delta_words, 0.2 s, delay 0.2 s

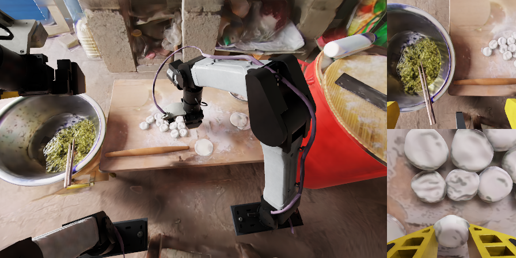R 30 560 358, 1 100 -2, -26 2 97, 24. L -268 287 249, -5 90 44, 99 -1 14, 94. Camera 601, 6 86 50, 100 -7 0

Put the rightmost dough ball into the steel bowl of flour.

R right 2 up 6 away 3 cw 1 close 1 L right 0 open 1
